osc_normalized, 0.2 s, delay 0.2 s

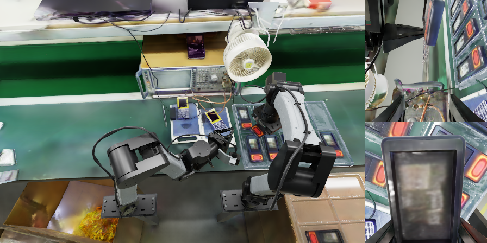R 244 -307 149, 7 -14 -99, -89 -45 1, 54. L 218 -169 149, 61 -79 -8, -18 -4 -98, 40. Camera -129 16 842, 51 -1 -86, -4 -100 -2

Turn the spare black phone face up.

[0.000, 0.000, 0.000, 0.000, 0.000, 0.000, 0.04, -0.011, -0.051, -0.018, 0.030, -0.042, -0.035, 0.18]
